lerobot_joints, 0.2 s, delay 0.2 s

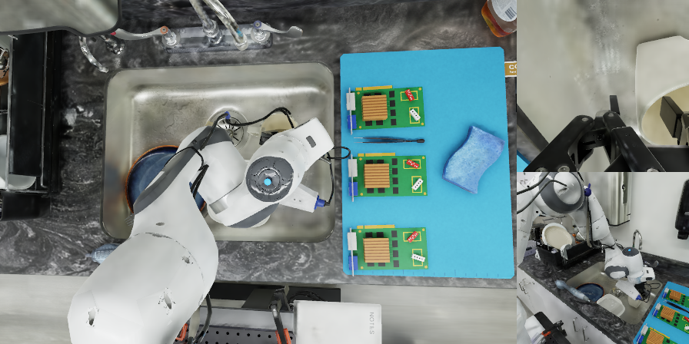R joints 7 31 -15 -126 52 174 -42, 592 -149 -41, 33 -8 -94, 24 97 0, 45. Camera 444 -185 865, 8 13 -99, 2 -99 -13
{"j1.pos": 7.1, "j2.pos": 31.3, "j3.pos": -14.7, "j4.pos": -125.9, "j5.pos": 51.8, "j6.pos": 174.4, "j7.pos": -42.2, "grip.pos": 51}

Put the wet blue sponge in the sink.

{"j1.pos": 12.6, "j2.pos": 25.7, "j3.pos": -20.8, "j4.pos": -130.1, "j5.pos": 47.5, "j6.pos": 172.0, "j7.pos": -38.1, "grip.pos": 98}
